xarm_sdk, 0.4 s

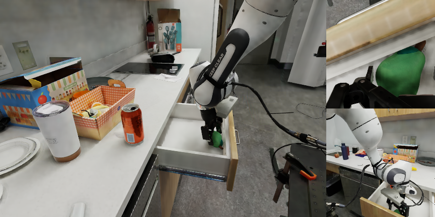R 478 -166 63, -27 -6 -96, 8 99 -8, 88. Camera 307 501 571, 49 -74 -47, -84 -54 -4
arm.set_servo_cartesian([478.3, -165.8, 62.9, -175.0, -15.5, 174.2])
arm.set_gripper_position(850)

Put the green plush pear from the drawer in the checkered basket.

arm.set_servo_cartesian([484.0, -171.2, 59.6, -174.1, -14.0, 175.5])
